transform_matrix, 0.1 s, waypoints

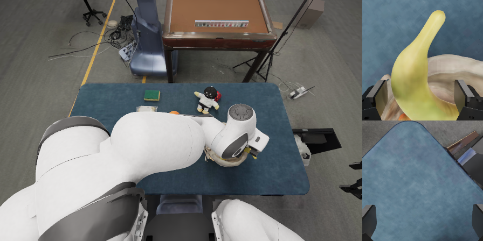R 164 -565 323, 0 0 -100, -74 68 0, 85. L 298 -303 152, -12 -35 -93, -78 61 -13, 60. Camera 133 -16 848, 41 2 -91, 1 -100 -1
right matrix: -0.677 -0.736 -0.004 0.164 -0.736 0.677 0.003 -0.565 0.001 0.005 -1.000 0.323; gripper: 0.085
left matrix: -0.610 -0.783 -0.121 0.298 -0.712 0.608 -0.352 -0.303 0.349 -0.129 -0.928 0.152; gripper: 0.060

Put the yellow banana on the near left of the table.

right matrix: -0.669 -0.743 -0.003 0.164 -0.743 0.669 -0.002 -0.565 0.003 0.001 -1.000 0.322
left matrix: -0.583 -0.798 -0.153 0.298 -0.706 0.591 -0.390 -0.318 0.401 -0.119 -0.908 0.149
